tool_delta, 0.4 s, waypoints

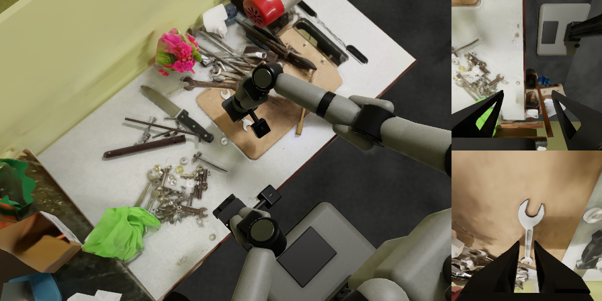R 37 1220 480, -9 98 15, -81 1 -58, 26. L 36 1095 121, 0 100 1, 68 1 -73, 89. Camera 1238, 0 96 28, 100 0 0

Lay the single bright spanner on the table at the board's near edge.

R503506500499501500491
